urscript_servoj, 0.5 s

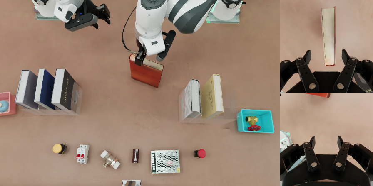R joints 30 -15 12 -137 32 127 17, 314 -133 300, -11 39 -91, 7 -91 -40, 59. L joints -40 18 -6 -98 -3 118 -112, 442 47 255, -2 -5 -100, 92 -40 0, 74. Camera 868 37 1045, -31 -1 -95, -2 100 0
servoj([0.5229, -0.2693, 0.2084, -2.3840, 0.5538, 2.2204, 0.3022]) # right
rq_move(84) # right
servoj([-0.7069, 0.3229, -0.0969, -1.7075, -0.0446, 2.0554, -1.9570]) # left
rq_move(41) # left

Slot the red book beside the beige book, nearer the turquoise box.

servoj([0.5200, -0.2858, 0.2036, -2.3915, 0.5466, 2.2094, 0.3097]) # right
rq_move(83) # right
servoj([-0.7142, 0.3371, -0.0800, -1.6787, 0.0168, 2.0186, -2.0059]) # left
